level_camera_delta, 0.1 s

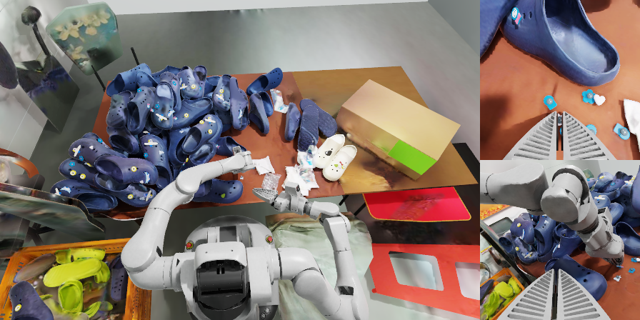R 67 1075 533, -85 28 44, 52 41 75, 4. L -25 1278 783, -13 89 43, 95 -1 31, 6. Camera 1298, 0 84 55, 100 1 0

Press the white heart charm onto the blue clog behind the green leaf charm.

R500500500500500500501 L500498502501500501494
